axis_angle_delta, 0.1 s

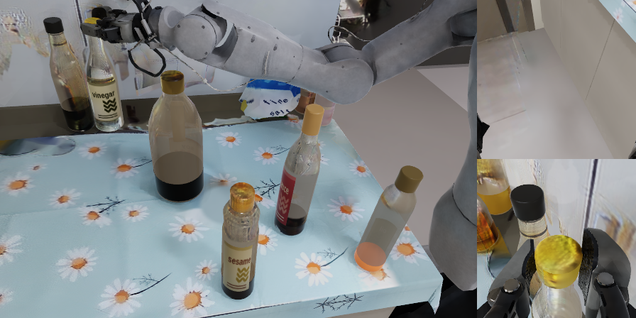R 760 -392 246, 88 -46 -11, -46 -89 0, 35. L 356 451 180, 90 -36 -25, -37 -93 2, 121. Camera 633 402 546, -19 -74 -65, -98 20 6

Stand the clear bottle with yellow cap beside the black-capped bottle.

right position: 0.0 0.1 -0.4; rotation: 0.63 0.59 0.50 0.3; gripper: 0.0
